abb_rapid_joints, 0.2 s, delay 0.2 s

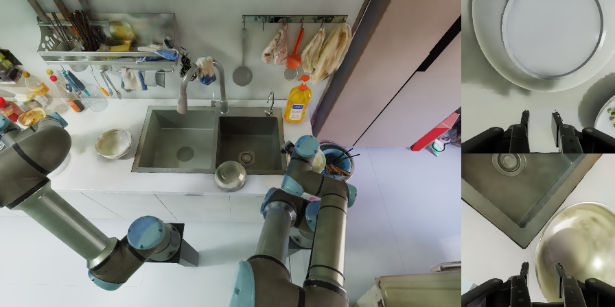R joints 68 -139 156 -122 -92 -242, 252 -300 284, 22 -15 -96, 54 -81 25, 33. L joints 139 -46 77 -145 -87 -8, 506 977 246, 24 31 -92, -79 61 0, 29. Camera -187 15 1229, 50 -3 -87, -8 -100 -2
T_ROB_R: MoveAbsJ [68.3,-138.7,156.0,-122.5,-92.2,-241.9], vmax, fine, tool0;
T_ROB_R: g_MoveTo 32.5;
T_ROB_L: MoveAbsJ [138.9,-46.1,77.4,-145.3,-86.7,-8.0], vmax, fine, tool0;
T_ROB_L: g_MoveTo 28.8;

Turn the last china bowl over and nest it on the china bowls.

T_ROB_R: MoveAbsJ [63.6,-140.9,155.4,-119.0,-89.2,-245.6], vmax, fine, tool0;
T_ROB_R: g_MoveTo 32.4;
